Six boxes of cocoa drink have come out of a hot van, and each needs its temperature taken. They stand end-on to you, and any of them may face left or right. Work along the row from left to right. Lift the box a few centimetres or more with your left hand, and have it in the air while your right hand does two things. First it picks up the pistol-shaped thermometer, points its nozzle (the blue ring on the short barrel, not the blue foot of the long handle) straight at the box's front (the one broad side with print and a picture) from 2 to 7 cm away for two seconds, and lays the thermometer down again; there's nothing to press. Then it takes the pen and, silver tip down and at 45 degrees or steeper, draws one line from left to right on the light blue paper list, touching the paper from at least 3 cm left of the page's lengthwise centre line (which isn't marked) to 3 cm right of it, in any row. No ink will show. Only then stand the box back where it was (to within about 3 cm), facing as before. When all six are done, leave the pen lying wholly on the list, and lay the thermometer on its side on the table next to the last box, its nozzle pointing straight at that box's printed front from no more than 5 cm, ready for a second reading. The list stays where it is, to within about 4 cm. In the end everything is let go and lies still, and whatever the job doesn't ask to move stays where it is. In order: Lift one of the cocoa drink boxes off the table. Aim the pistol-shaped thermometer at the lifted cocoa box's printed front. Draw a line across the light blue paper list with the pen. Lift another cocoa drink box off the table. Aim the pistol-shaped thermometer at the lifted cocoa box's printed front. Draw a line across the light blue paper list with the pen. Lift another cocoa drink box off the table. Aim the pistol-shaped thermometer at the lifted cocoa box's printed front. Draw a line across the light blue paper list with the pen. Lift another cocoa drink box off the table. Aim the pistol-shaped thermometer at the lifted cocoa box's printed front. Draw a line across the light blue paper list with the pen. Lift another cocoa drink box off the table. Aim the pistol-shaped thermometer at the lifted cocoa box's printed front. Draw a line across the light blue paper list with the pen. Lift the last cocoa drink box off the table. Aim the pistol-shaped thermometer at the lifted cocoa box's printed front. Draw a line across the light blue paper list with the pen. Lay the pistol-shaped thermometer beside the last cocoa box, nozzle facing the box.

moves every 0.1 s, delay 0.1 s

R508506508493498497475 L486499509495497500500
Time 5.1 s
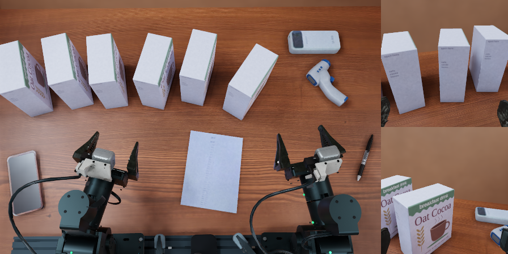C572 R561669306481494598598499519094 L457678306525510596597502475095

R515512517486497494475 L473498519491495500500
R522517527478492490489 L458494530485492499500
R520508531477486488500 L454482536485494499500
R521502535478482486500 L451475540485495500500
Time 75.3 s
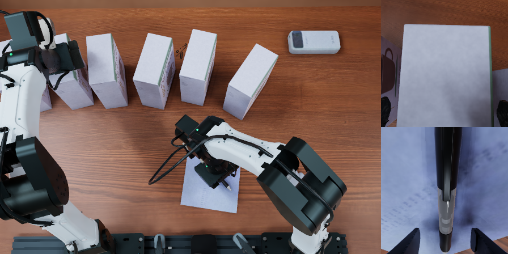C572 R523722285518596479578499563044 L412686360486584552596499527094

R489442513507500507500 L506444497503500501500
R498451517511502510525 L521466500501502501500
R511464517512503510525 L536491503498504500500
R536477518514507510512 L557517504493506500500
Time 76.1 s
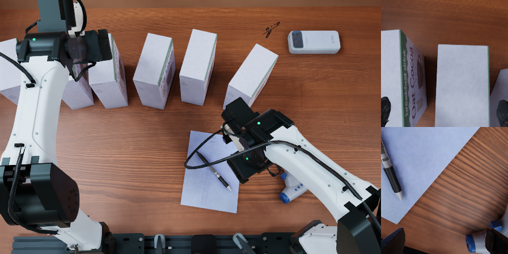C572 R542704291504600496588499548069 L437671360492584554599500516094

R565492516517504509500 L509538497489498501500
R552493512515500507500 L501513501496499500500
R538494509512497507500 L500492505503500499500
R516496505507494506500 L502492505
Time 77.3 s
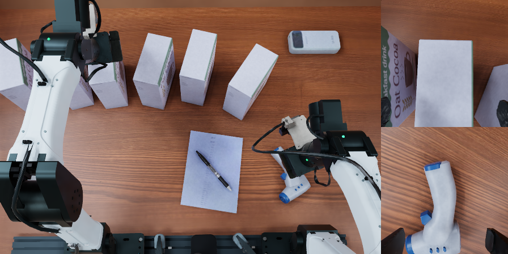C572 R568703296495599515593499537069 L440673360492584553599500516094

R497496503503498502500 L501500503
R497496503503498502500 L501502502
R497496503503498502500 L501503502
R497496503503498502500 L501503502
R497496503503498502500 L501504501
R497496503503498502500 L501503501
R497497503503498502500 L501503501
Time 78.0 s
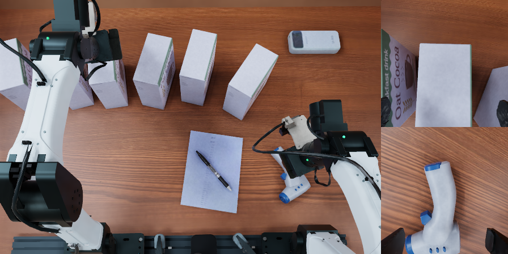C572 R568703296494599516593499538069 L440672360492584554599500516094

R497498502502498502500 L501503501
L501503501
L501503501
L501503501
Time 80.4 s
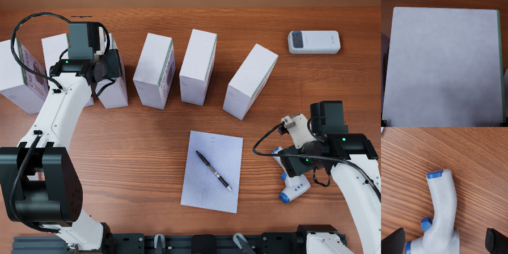C572 R567704298492598520592499540069 L440691361492582557599498516061

R497542493496498501500 L500481489496500500490
R496540493495497502500 L501457488497500500490
R495536493495497502500 L501436491
R495532495496497503500 L503432487507500501490
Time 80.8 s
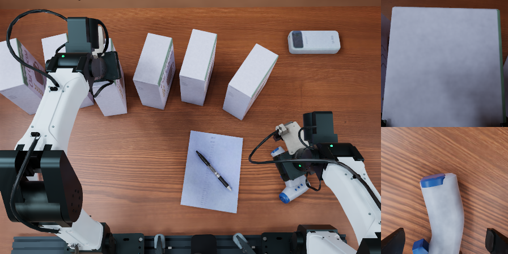C572 R566717297491597521591500541069 L440689356492588547599500516061

R494530495497497503500 L505434480512500501490
R495520495496498502460 L509452456509500501490
R497511494496499502460 L511472438505500500490
R498505497497499501460 L514489424
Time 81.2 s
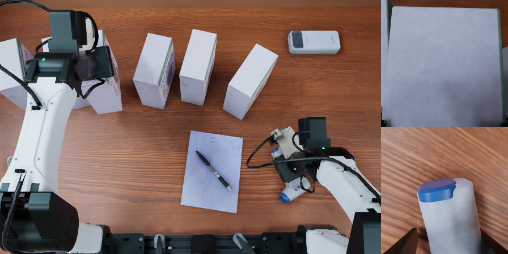C572 R565724297488597519591502542042 L441671347493584554599498516061

R498504497498499501465 L513496422
R498504497498499501465 L514495427
R498504497498499501465 L514495431502498501490
R499489498498500500490 L527496449502498501490
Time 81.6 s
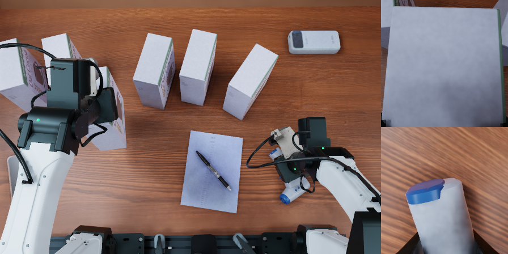C572 R565724297488597519590503542035 L447667320495584553599498513061

R501475499 L538498464502497501490
R502453506499502498490 L554501483501497500490
R502435522504504497490 L560502492501495500490
R499431543506512494490 L564497501503493499490
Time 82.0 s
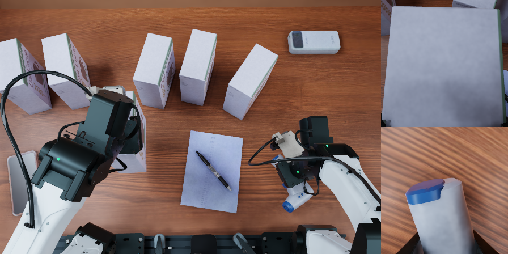C572 R565718292488599509591507542035 L464666307500585553600497505061

R496437551502520491490 L567491506506492498490
R491447556497527490490 L567488506507492498490
R490454558494533489490 L568489505507493498490
R489457558494535488490 L567490505507493498490
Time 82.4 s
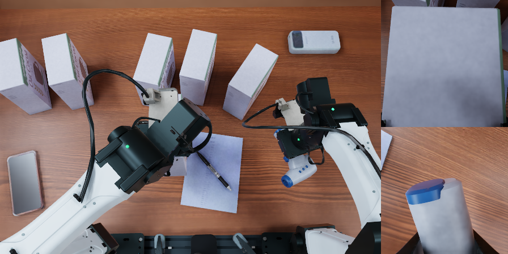C572 R563699306495600507596502528035 L490666306502585552600496503061

R489457558495536488490 L568490505507494498490
R490464550498531490490 L556490506507495499490
R492471542500527491490 L545491506507495499490
R496482525501518493490 L522493506507495500490
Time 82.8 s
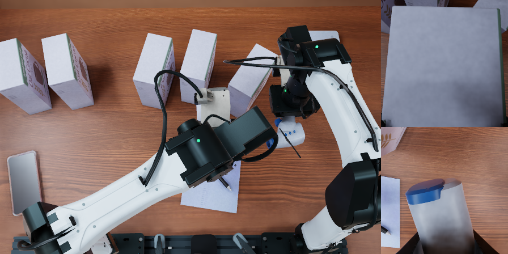C572 R559687321505600496600495499035 L513665306504585553600493503061

R498490516503511495490 L508493506507496501490
R500494507502506496490 L500494506506497501490
R500494505502503496490 L500494506506497502490
R500495506502502496490 L500495505505498502490
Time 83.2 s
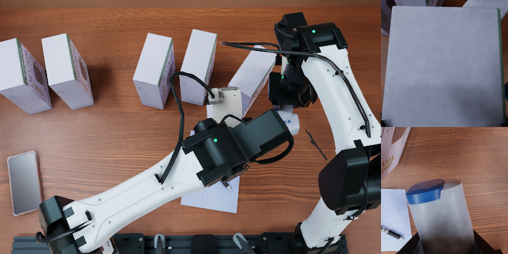C572 R558685325507600494599492488035 L517664306504584554599492505061

R500495506502502496490 L500495505505498502490
R500495506502501496490 L499497505505498502490
R500495506502501497490 L499497504505498503490
R499495506502501497490 L499497504505499503490
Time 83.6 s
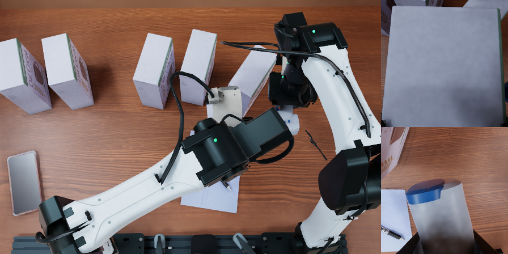C572 R558684325507600494599492487035 L517664306504584555599491506061

R499495506502501497490 L499497504505499503490
R499495506502501497490 L499497504505499503490
R499495506502501497490 L499497504505499503490
R499495506502501497490 L499497504505499503490
R500496505501501497490 L499497504505499503490
R501498503 L499497504505499503490
L500498504504499502490
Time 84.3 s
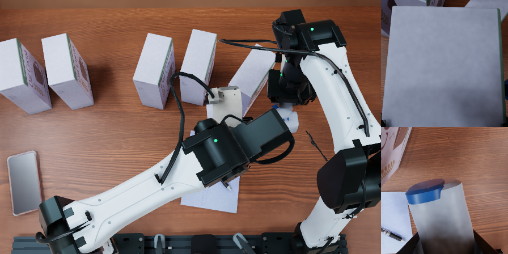C572 R558683326509600496599490486035 L517663306504583556599492506061

L500499503503499502490
L500499502
hold
hold
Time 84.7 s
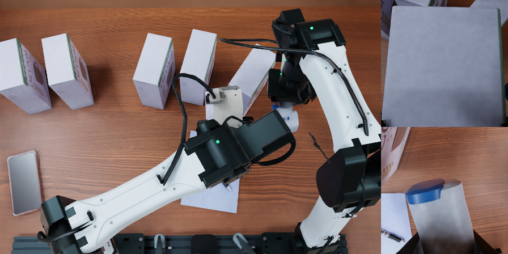C572 R558683326510599496598489486035 L516663307502582558600493506061

hold
hold
hold
hold
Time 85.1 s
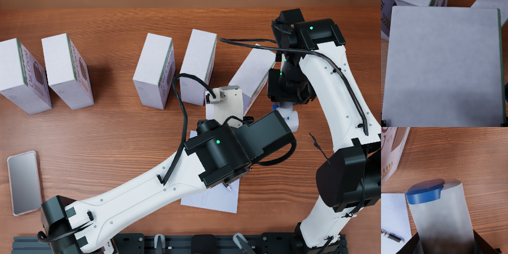C572 R558683326510599496598489486035 L516663307502581558600493507061

hold
hold
hold
hold
hold
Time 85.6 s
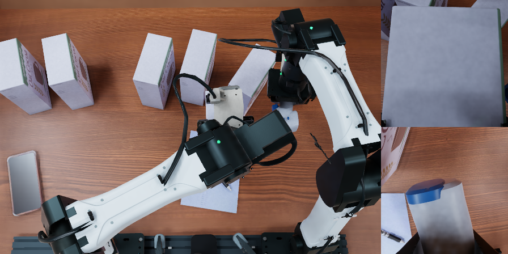C572 R558683326510599496598489486035 L516663307501581559600493507061

hold
hold
hold
hold
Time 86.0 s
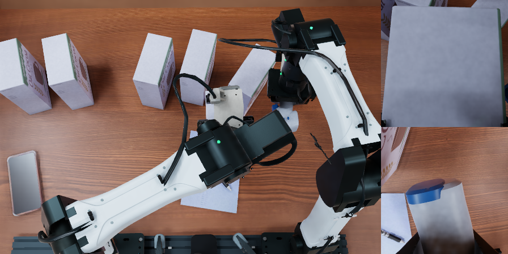C572 R558683326510599496598489486035 L516663307501581559600493507061

hold
hold
hold
hold
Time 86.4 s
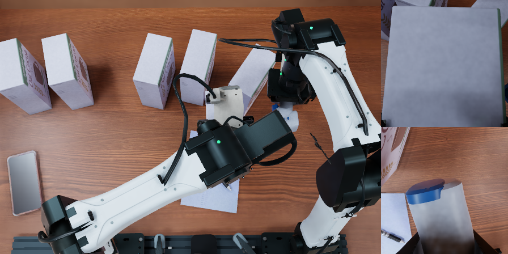C572 R558683326510599496598489486035 L516663307501581559600493507061

hold
hold
hold
hold
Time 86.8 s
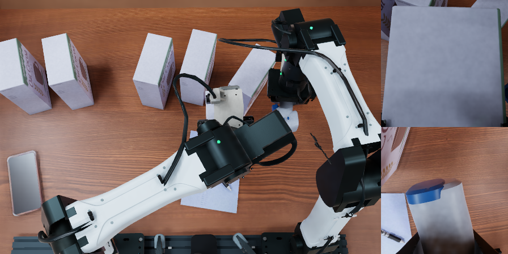C572 R558683326510599496598489486035 L516663307501581559600493507061

hold
hold
hold
hold
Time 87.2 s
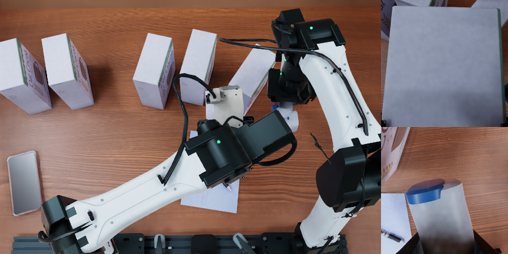C572 R558683326510599496598489486035 L516663307501581559600493507061

hold
R504511487503493502490 L483502501499499500490
R508522475506486503490 L465503502
R514533452507477505490 L441505500498498501490
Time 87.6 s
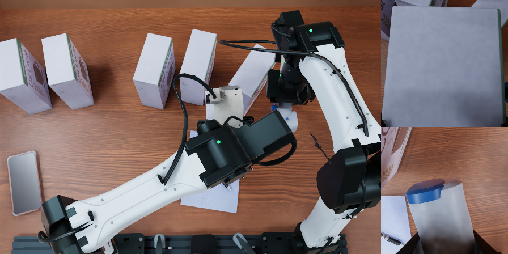C572 R558686326510600498599490487035 L515663307501581558600494507061

R518533440509471506490 L422501501498498501490
R519535437510467507490 L417499501499499501490
R519539437510465507490 L419502500499501502490
R513544449506469507490 L421507498497502503490
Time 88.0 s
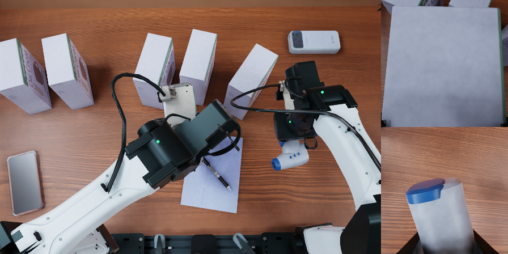C572 R564699309504599513599494511035 L491663309496581558599494514061

R507546461504473507490 L423511497496503504490
R500547479501481506490 L425512497495505503490
R497548487498487505490 L428512497495506503490
R496542491497492504490 L442513508496508503490
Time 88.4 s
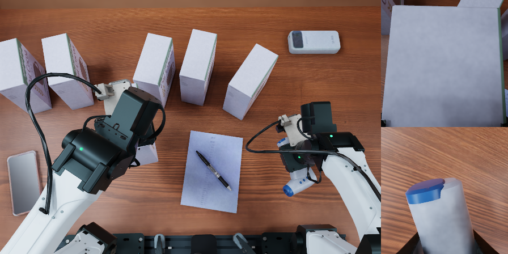C572 R567713301496598520595497533035 L462664311490582556597497523061

R497541485495495504490 L456515518496510502490
R498527484496497504530 L475518540496512500490
R498516486497498503530 L487522555495512500490
R498508489498499503525 L496520569497511498490
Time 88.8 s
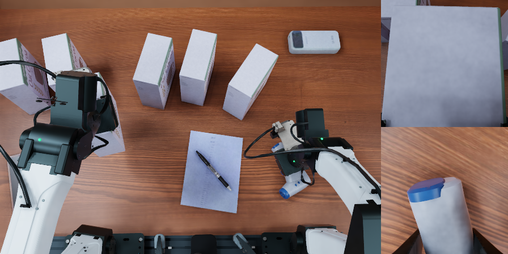C572 R567722300494598518593499537051 L444667320486582555597501524061

R498507489498499503500 L497509576501509496490
R498491491498499502500 L495502578503507496490
R499475492 L493502578504507496490
R498455500502499501500 L494502566504506496490
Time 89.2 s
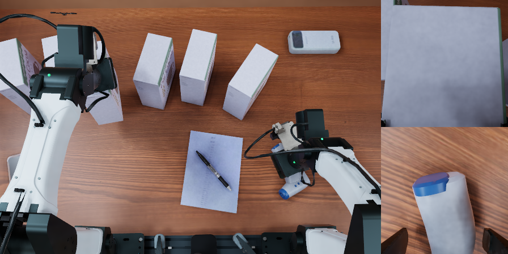C572 R567722297494599513593501537065 L441673346488584553598501520061

R497442514508499501500 L495501554503506496490
R488452510506497499480 L499497531503505496490
R479467501502495497480 L502494515503505496490
R461487490495493495490 L503494503502504496490
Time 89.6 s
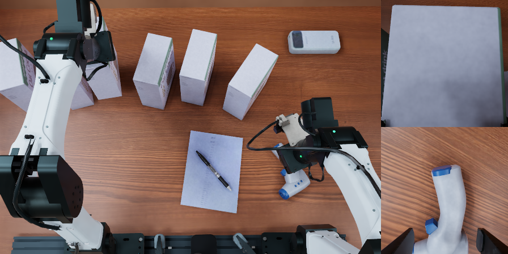C572 R564706298494599513592500540050 L439675362489584554598501518061

R451497484491493493500 L503494501502504497490
R443504481488493491500 L503495499502503497490
R442508478486495490500 L503496497501503498490
R442507480487495490500 L503496495501503498490
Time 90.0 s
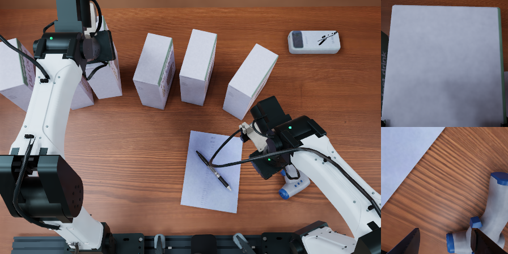C572 R546705292501600500583499555045 L439675362490584554598500518061

R442507480488496491500 L504497494501503498490
R452505484490497493500 L504497494501503498490
R461504486491499495500 L503497494501503498490
R478503491495502498500 L503497494501503498490
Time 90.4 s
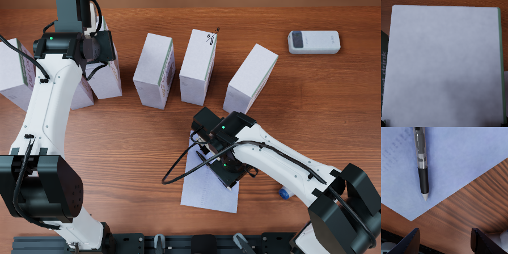C572 R528707286515598487576497565045 L439675362490584554598501518061

R488502494497503500500 L503497494501503498490
R497501496498503501500 L503497494501503498490
R498501497498502501500 L503497494501503498490
R498501497 L503497494501503498490
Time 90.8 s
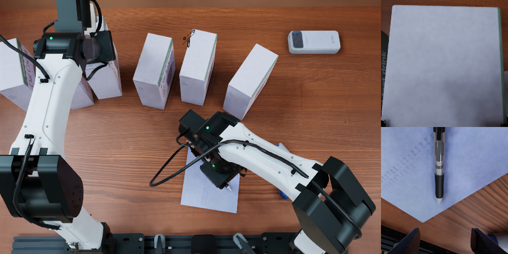C572 R524707285517597485577497564045 L439676362490584553598501518061

R498501497 L504495495501503498490
R498501497 L503492498502502498490
R499501496 L502492499
R499501496 L501494499
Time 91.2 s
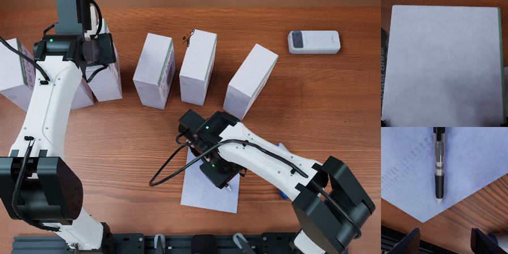C572 R524707285517597485577497564045 L440676361491584553599501516061

R499501497 L501495499
R499501497 L501495499
R500501497 L501495499
R500501497 L501495499
R500501497 L501495499
R500501497 L501495500
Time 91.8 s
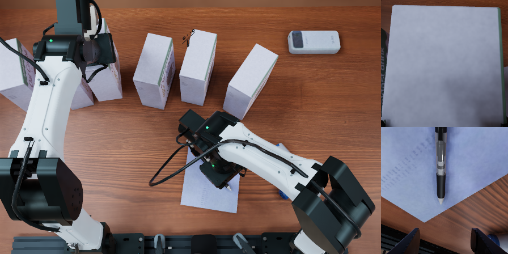C572 R524707285516597484577498564045 L440675361491584554599500516061

R500501497 L500498500
R500501498
R500501498
R501501499
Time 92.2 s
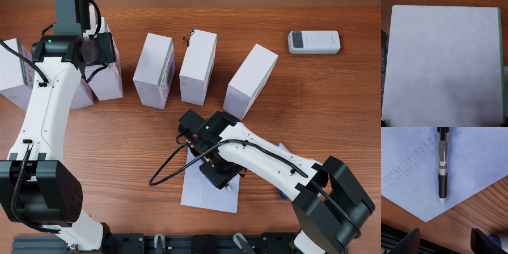C572 R524707285515597483577499564045 L440674361492584554599499515061

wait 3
R501519499
R501536499
R504545496498500498500
R510544492495500495500
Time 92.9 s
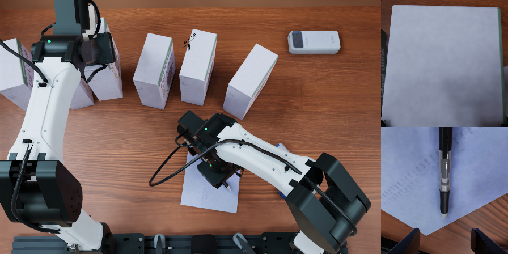C572 R522713286514598485577499563045 L440675361492584554599499516061

R509538493496500496500
R508535494497500497500
R508523493498500497460
R508513493498500497460
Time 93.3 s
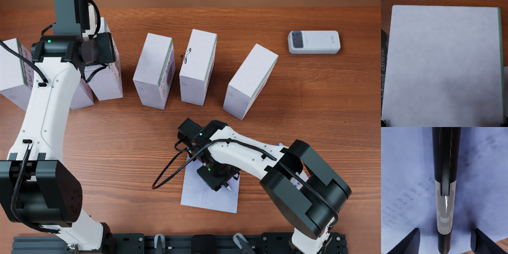C572 R523724285515597482577499563033 L440675361492584554599499516061

R509513493498500497479
R510513493498500497491
R510513493498500497491
R510513493497500497491
R508494494498500497491
R507476495
R502455498500498501491
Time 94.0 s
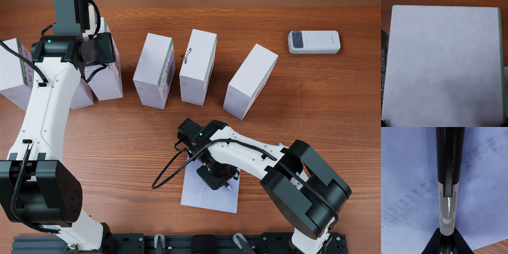C572 R524723284517597481577499563010 L440674361492584554599499516061

R490438508505496509491
R480447513509488521491
R477464511509481528491
R480482504506474530491
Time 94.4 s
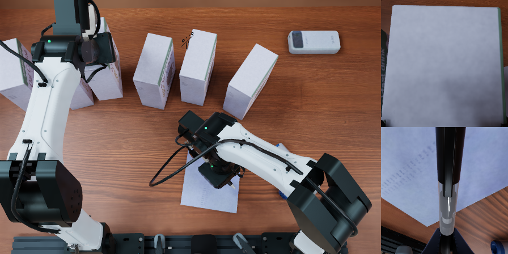C572 R522708285511598484574503567010 L440674361492584554599499516061

R485492497504471529491
R490496493503469528491
R489496492503468529491
R487494492504468530491
